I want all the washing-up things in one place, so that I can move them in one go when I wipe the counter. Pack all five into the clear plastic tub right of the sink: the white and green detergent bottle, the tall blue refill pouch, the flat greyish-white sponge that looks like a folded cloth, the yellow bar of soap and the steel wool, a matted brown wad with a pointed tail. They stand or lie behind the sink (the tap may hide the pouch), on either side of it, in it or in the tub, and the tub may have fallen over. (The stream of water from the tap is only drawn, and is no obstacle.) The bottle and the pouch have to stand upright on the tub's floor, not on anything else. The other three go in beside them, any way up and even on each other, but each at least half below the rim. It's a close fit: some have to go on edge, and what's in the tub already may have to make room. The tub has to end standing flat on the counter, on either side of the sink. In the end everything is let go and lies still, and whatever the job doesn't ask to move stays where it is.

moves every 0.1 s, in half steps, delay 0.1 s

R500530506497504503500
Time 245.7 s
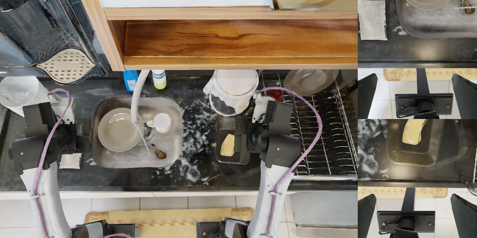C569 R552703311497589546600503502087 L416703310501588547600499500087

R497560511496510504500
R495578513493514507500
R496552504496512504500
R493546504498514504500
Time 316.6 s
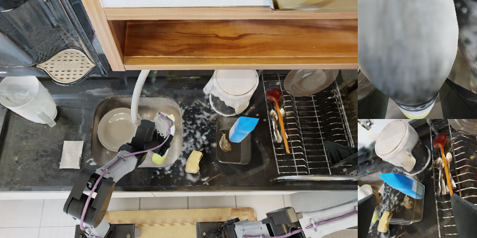C569 R610688305483525595585553501087 L481776334553570548576486437054

L478496515501494501490
L498466516511500497490
L497464517511500497490
L497464517511500497490
L512440524523502492490
L526416533534504487490
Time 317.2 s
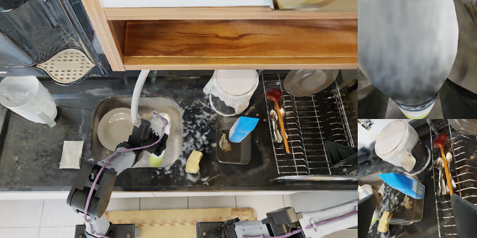C569 R610688305483525595585553501087 L477782334550574545579483441054

L536396535543506481490
L539392521543506481490
L533398499540506481490
L526400484540506481490
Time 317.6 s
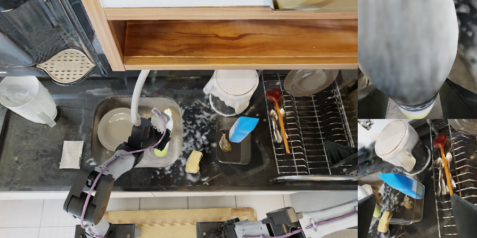C569 R610688305483525595585553501087 L482770340557558558576489436054

L519388468544506480490
L514382456544506480490
L508380448544506480490
L507374452546504478490
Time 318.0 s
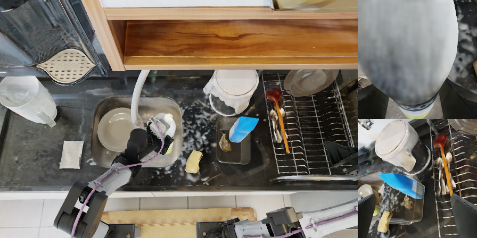C569 R610688305483525595585553501087 L486755335565538566572495431054

L501374452537502484490
L497376453526500489490
L492366457519498493490
L491356464514496495490
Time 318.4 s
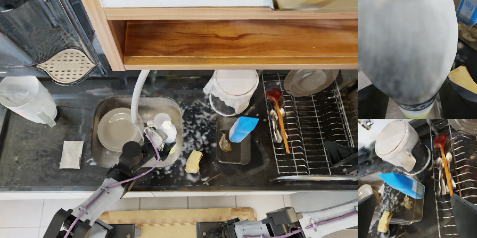C569 R610688305483525595585553501087 L488738326571524567569500427054

L513348479516494493490
L538332491521494491490
L557354498520492489490
L559384501517490492490
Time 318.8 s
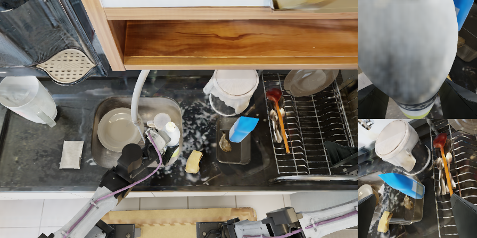C569 R610688305483525595585553501087 L493722320572524565567501426054

L558408508513488493490
L561426514509486495490
L562430515507486496490
L563426514507486496490
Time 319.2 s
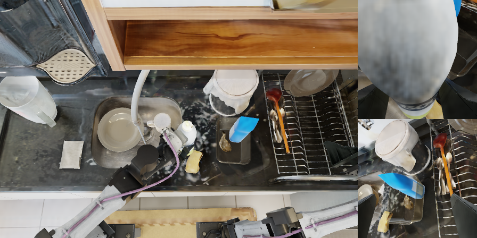C569 R610688305483525595585553501087 L506712318573522565566503425054

L538432516510486493490
L539436518510486493490
L549442519509488495490
L565440516509490495490
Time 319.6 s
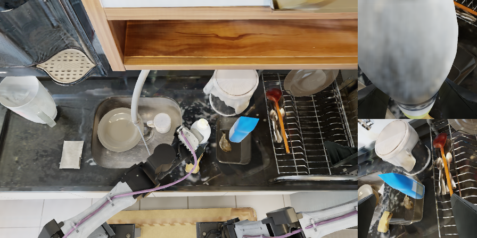C569 R610688305483525595585553501087 L516708318572522566567503426054

L570452516507490493490
L570462518507490493490
L569468523507488493490
L572474526509488492490
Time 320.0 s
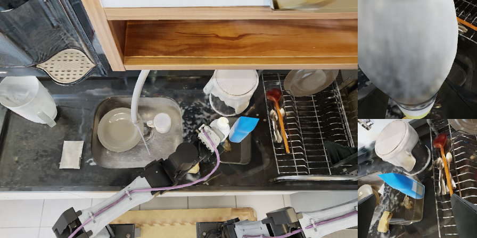C569 R610688305483525595585553501087 L530707318572523565567504425054

L573472527509488492490
L567470527510490490490
L545464524509490489490
L536462521507490490490
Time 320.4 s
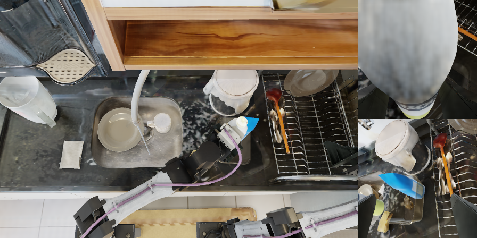C569 R610688305483525595585553501087 L542710320571523566567505426054

L534458521509490489490
L535458519509492489490
L529466516509492492490
L524466516509492492490
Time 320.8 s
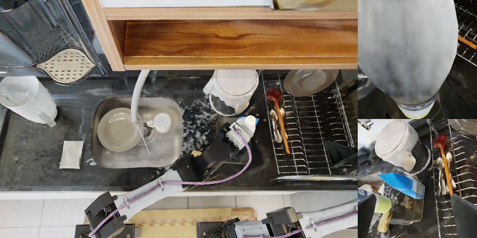C569 R610688305483525595585553501087 L549712322571523566567505426054

L518460516509492492490
L515456516507492490490
L514454514507492490490
L514458514507492490490
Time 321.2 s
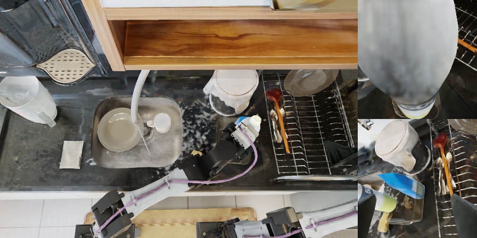C569 R610688305483525595585553501087 L553713322571522567568505426054

L514464512507492493490
L508466511507492493490
L503464511507492493490
L497460511507492493490
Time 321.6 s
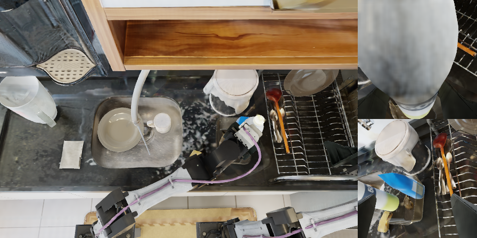C569 R610688305483525595585553501087 L555713323571522567568505427054

L497456511507492493490
L497456511506494492490
L497458511506494492490
L497466508506494494490
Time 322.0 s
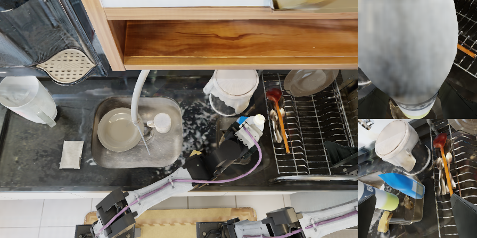C569 R610688305483525595585553501087 L555712323570521568569505427054

L496478507504496496490
L497484506
L499490501
L500492500
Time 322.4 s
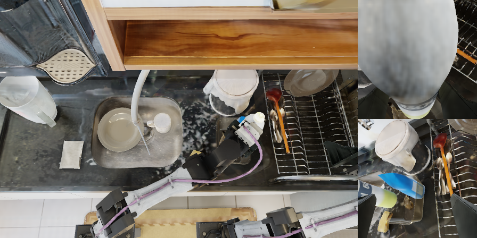C569 R610688305483525595585553501087 L555709324569519570570505429054

L500492500
L500494500
L500494500
L500496500
L499496499
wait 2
L502514484497500503490
L505528473494502503490
L506552469493502504490
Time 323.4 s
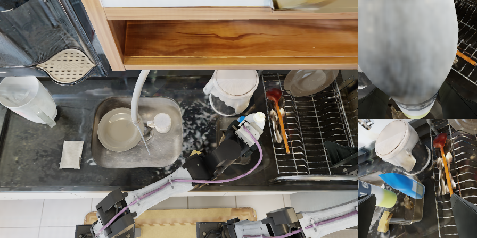C569 R610688305483525595585553501087 L555709324569518570570504429054

L503578472493502504490
L496608482491498508490
L490624487490498510490
L492628491491498508490
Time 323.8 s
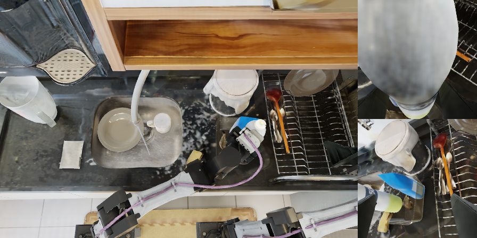C569 R610688305483525595585553501087 L557713320571516568569504428054

L496638490491498511490
L497648489490498513490
L499648484490498515490
L496630484490500515490
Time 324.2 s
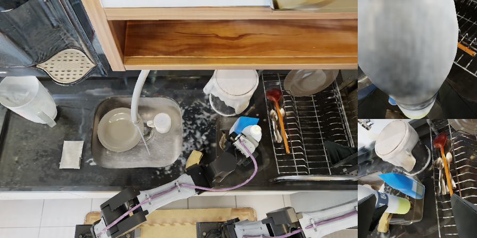C569 R610688305483525595585553501087 L558723320571513569570503428053

L495612486488500514490
L492596489491498511490
L493592490491498511490
L492594489491498511490
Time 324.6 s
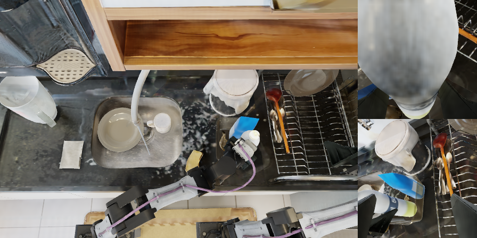C569 R610688305483525595585553501087 L559733319571515569570503428053

L490588487490500513490
L489584488490500513490
L487580490491500511490
L489580488491500511490
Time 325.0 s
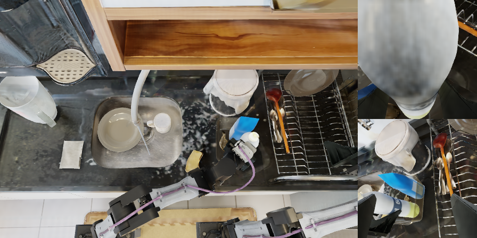C569 R610688305483525595585553501087 L559737319570516569570504428053

L487586490490500513490
L489588488490500513490
L488580487491500511490
L488574487491500511490
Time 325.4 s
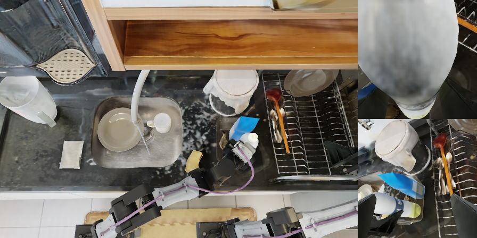C569 R610688305483525595585553501087 L559740319570515569570503428053

L488568487491500511490
L489566488491500511490
L489566488491500511490
L489566488491500511490
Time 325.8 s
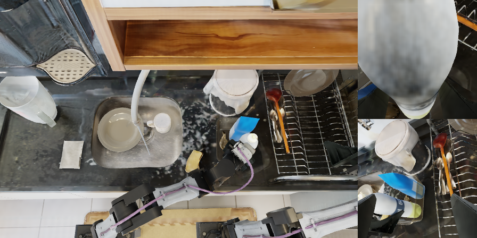C569 R610688305483525595585553501087 L559741319570516569570503428053

L490558490491500511490
L492536494494500506490
L496510498
L496504498
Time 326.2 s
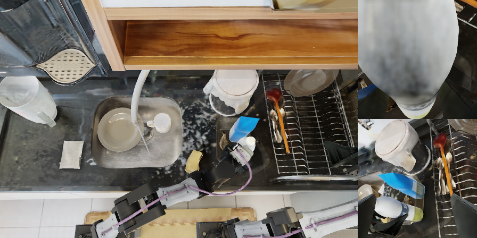C569 R610688305483525595585553501087 L558748318570521569570504428053

L496502498
L497504500
L497502500
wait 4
L499502499499500501535
L499502499499500501535
L499500499499500501529
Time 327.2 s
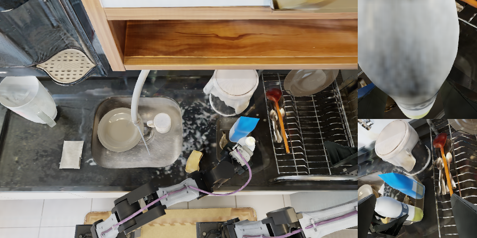C569 R610688305483525595585553501087 L557748318570521569570503428071

hold
L500494500
L501492501
L501492501
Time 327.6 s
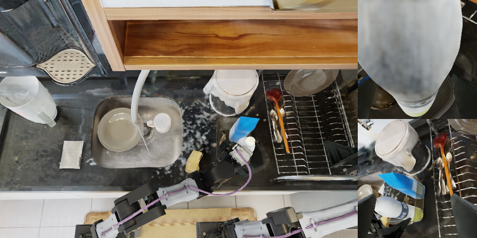C569 R610688305483525595585553501087 L557749318569522569570503428087

L481486480
L460480461
L457478455
L451470458
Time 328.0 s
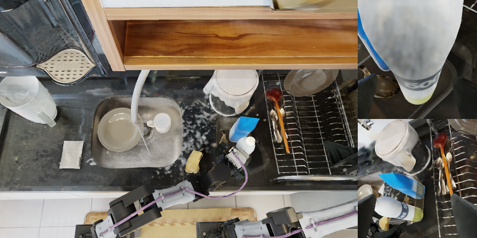C569 R610688305483525595585553501087 L553749314569524568569504428087

L439474465501498499500
L434482472
L431480480500496503500
L425486486497496506500
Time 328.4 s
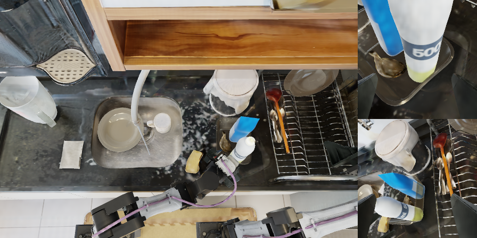C569 R610688305483525595585553501087 L543745308570523568569504427087

L417488491497496508500
L442490497
L439494503497496506500
L429504501494496508500
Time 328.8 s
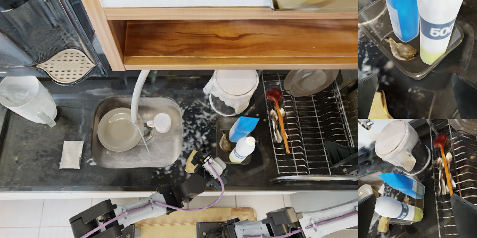C569 R610688305483525595585553501087 L532741305568526568570505428087

L414506502496496510500
L442498503
L445502503497498506500
L433512503494496511500
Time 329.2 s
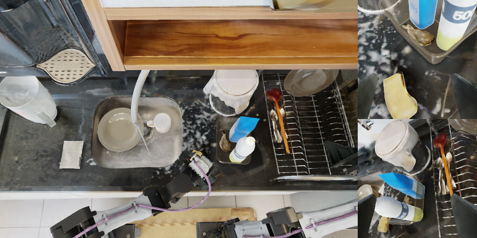C569 R610688305483525595585553501087 L519740305565530570572506431087

L416514505493494513500
L443504504496496507500
L445506506496496507500
L436516506494496511500
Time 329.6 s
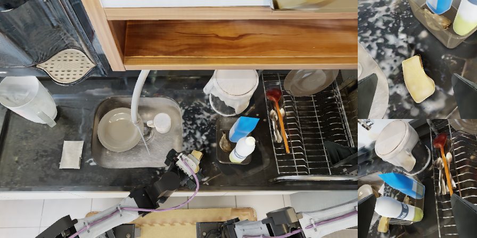C569 R610688305483525595585553501087 L507740305560535572575506434087

L418520510494492514500
L443510507497496508500
L446512507496496510500
L435520507494496514500
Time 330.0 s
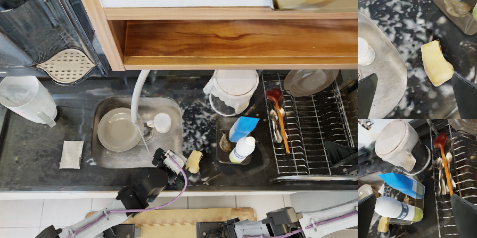C569 R610688305483525595585553501087 L496741306555540573578507438087

L418522510493492515500
L443514507497496511500
L446514507494496511500
L438522507491494514500
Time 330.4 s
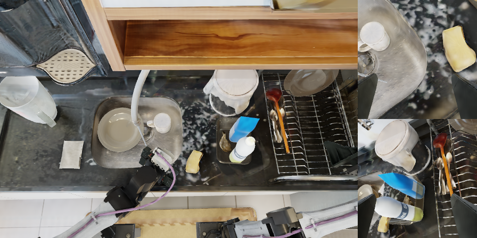C569 R610688305483525595585553501087 L484742307548545575581509442087

L421524510491492517500
L446516507494496511500
L445516506494496511500
L436520506491494514500
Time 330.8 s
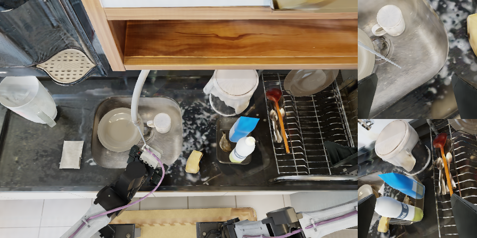C569 R610688305483525595585553501087 L472744309540551576584512448087

L421522510490492515500
L446516507493496513500
L448514506491498511500
L438516504488496511500
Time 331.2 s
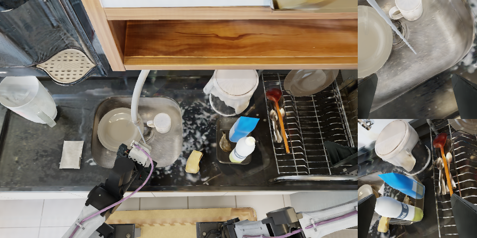C569 R610688305483525595585553501087 L460746309531557576587514453087

L423512510488492511500
L452502510496498507500
L453496512496498507500
L442494512493496507500
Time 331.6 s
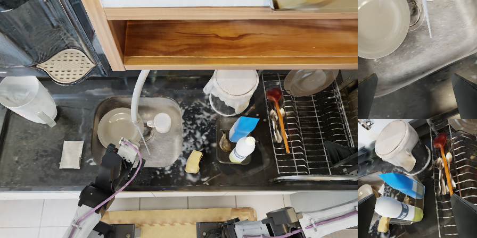C569 R610688305483525595585553501087 L448749309523564573590515459087

L423494515491492508500
L450484520
L451484522498500504500
L443490519494498503500
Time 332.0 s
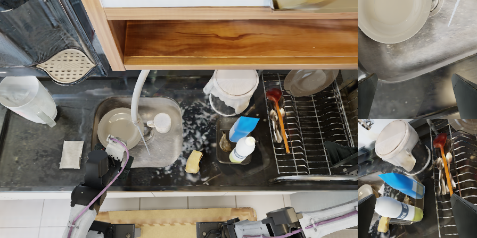C569 R610688305483525595585553501087 L436750309515568571593516466087

L426492521491494503500
L451490522
L450490523496502501500
L442492523494500500500
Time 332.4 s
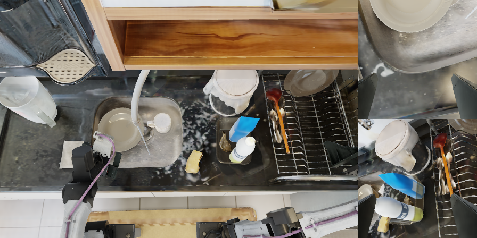C569 R610688305483525595585553501087 L425751310509572569595515472087

L423492524494494500500
L449492522
L447494523496500498500
L437496524496498496500
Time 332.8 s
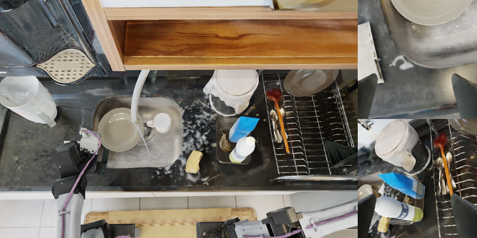C569 R610688305483525595585553501087 L415751311505575566596514478087

L419500528496494496500
L444498523
L446502524496498496500
L437506527496496493500
